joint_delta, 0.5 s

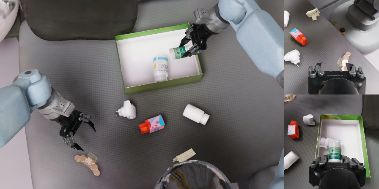R joints 14 57 -41 53 10 -12 -76, 630 -158 137, 3 44 -90, 100 3 5, 38. L joints -48 -42 105 -89 -34 -19 61, 384 195 108, -30 -37 -88, -78 63 0, 71. Camera -45 97 1477, 37 -7 -92, -17 -99 0

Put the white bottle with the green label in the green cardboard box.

R522520457446528525512490 L519513487500541456518501
